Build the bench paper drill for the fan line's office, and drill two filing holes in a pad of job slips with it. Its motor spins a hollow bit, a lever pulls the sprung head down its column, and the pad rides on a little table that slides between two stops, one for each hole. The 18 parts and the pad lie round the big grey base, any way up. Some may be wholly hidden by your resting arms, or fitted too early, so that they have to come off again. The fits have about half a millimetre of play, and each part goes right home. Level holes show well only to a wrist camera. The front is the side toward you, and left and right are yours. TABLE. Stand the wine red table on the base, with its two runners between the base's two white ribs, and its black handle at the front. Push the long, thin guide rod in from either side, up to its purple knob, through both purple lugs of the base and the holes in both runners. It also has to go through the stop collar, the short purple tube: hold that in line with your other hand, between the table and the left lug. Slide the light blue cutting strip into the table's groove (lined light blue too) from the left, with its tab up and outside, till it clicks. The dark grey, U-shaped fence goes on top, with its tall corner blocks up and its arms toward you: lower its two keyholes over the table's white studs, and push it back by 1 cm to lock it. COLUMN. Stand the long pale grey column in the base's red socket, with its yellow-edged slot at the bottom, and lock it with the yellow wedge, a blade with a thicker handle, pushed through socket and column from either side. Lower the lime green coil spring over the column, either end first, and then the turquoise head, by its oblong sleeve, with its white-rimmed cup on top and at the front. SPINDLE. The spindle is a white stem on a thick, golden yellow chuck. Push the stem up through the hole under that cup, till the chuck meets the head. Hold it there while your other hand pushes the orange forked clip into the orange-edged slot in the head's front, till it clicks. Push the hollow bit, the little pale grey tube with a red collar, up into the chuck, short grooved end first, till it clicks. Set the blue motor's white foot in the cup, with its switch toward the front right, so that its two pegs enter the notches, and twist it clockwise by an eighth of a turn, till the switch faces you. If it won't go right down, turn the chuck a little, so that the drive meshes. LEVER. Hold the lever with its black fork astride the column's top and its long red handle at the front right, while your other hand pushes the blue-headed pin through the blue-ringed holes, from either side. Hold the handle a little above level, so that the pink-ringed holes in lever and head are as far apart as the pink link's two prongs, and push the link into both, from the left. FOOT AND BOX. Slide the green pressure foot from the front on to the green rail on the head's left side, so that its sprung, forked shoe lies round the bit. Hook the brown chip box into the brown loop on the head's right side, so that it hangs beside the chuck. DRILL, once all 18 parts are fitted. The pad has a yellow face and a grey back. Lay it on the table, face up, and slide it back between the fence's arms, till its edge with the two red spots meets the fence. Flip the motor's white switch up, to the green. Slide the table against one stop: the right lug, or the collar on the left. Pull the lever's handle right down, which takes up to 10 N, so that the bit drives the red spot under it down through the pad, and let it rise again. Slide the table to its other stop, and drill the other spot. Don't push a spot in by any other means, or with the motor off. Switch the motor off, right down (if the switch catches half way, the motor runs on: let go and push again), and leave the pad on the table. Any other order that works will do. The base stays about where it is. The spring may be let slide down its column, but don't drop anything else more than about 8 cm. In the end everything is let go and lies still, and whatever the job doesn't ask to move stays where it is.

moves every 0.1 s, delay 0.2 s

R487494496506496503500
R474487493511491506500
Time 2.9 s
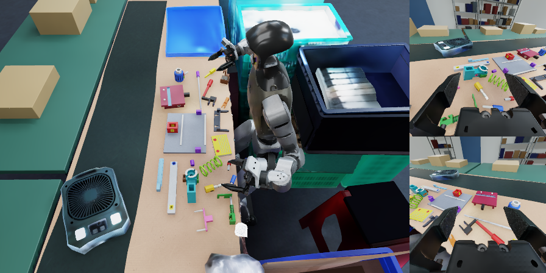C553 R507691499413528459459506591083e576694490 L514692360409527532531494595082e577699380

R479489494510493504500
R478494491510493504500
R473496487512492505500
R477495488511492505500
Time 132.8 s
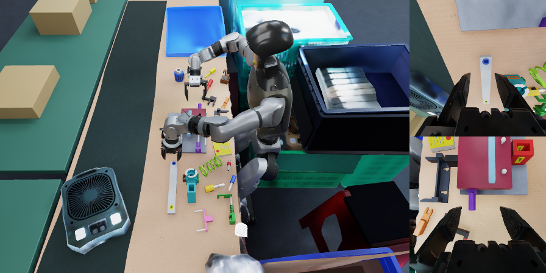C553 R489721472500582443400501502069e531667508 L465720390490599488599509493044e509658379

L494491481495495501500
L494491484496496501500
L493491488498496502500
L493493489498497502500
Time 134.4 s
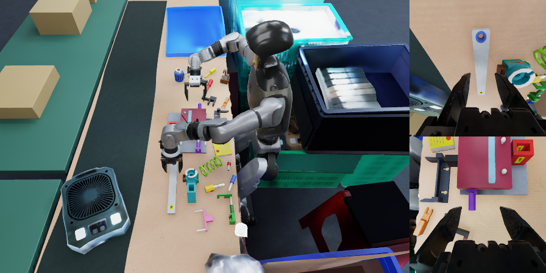C553 R489721472500582443400501502069e531667508 L468723379499597477600500497044e509660379

L495496491498496502500
L495496490498497502500
L495496489498497502500
L495495491499497502500
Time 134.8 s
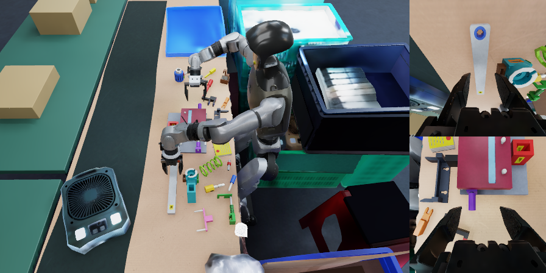C553 R489721472500582443400501502069e531667508 L468724377501597475600499499044e509661379

L494494493499497503500
L494494495500497503500
L494494495500497503500
L494494495500497503500
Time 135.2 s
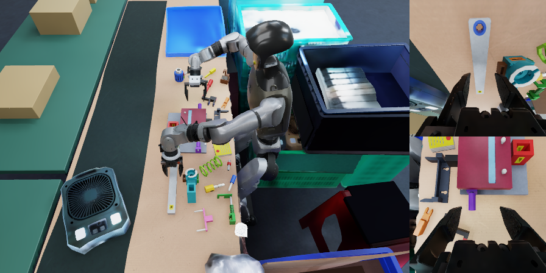C553 R489721472500582443400501502069e531667508 L468725376502597474600498499044e509661379

L494493496500498503500
L495494497500498503500
L496495498
L498497498
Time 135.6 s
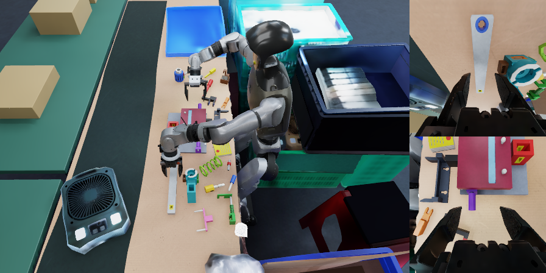C553 R489721472500582443400501502069e531667508 L468724375501597474600499500044e509661379

L499498499
hold
hold
hold
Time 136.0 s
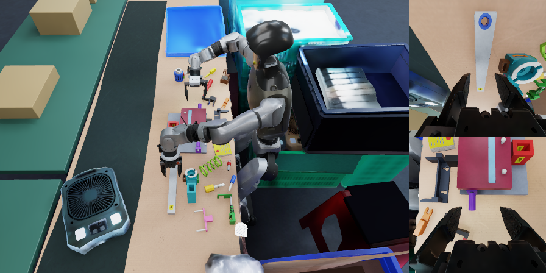C553 R489721472500582443400501502069e531667508 L467723374500597474600501502044e509661379

hold
L500506498
L500511496
L500516494
L500513496
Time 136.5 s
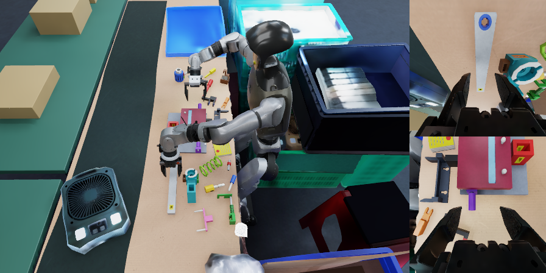C553 R489721472500582443400501502069e531667508 L467724374500597474600501502044e509661379

L499513496
L499513496
L500511497
L500509496
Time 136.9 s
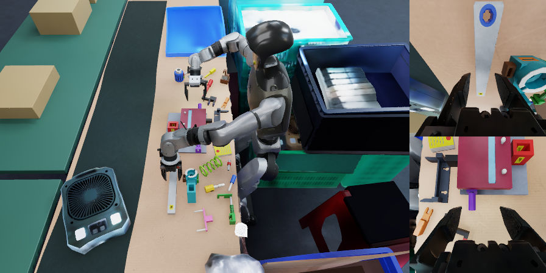C553 R489721472500582443400501502069e531667508 L467729373500597474600501502044e509665380

L500510497
L501511497
L501507497
L501504498
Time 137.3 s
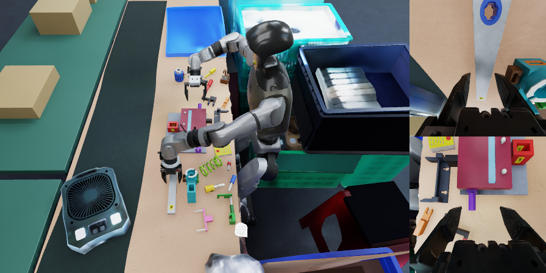C553 R489721472500582443400501502069e531667508 L467732372500597474600501502044e509667381

L501503499
L501503499
L501503499499500500460
L501502499499500500460
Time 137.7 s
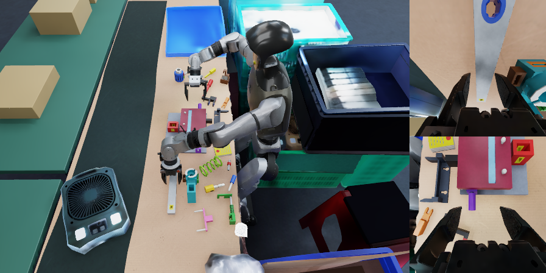C553 R489721472500582443400501502069e531667508 L467733372499597474600501502044e509668381

L502502499499500499471
L502502499500500499473
L502502499500500499473
L502501500500500499473
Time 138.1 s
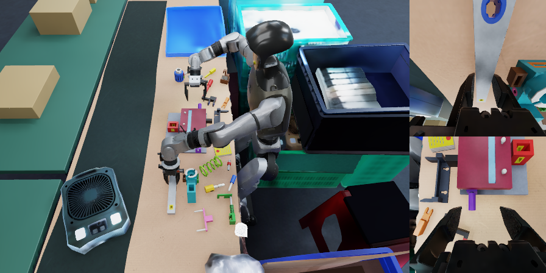C553 R489721472500582443400501502069e531667508 L467733372499597474600501502028e509668381

L502495500
L502490502
L500487503
L497483503
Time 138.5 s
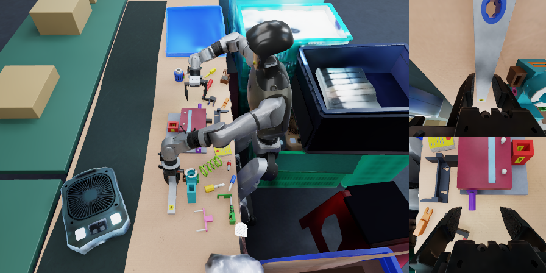C553 R489721472500582443400501502069e531667508 L467733372500596474600500502028e509668381

L497482503
L498483503
L498489503
L498494502
